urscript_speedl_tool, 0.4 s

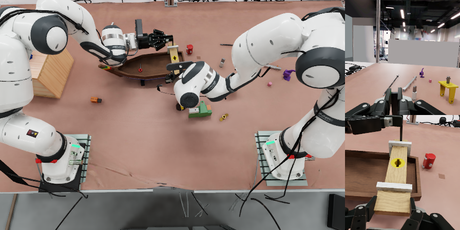R 25 913 596, -10 64 76, 99 -2 14, 57. L -11 853 770, 99 -1 12, 12 -8 -99, 14. Camera 1027, 0 93 37, 100 0 0

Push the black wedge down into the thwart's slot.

speedl(in_tool([0.000, 0.000, 0.000, 0.00, 0.00, 0.00]), a=5) # right
rq_move(206) # right
speedl(in_tool([-0.001, 0.000, -0.001, 0.00, 0.00, 0.00]), a=5) # left
rq_move(255) # left
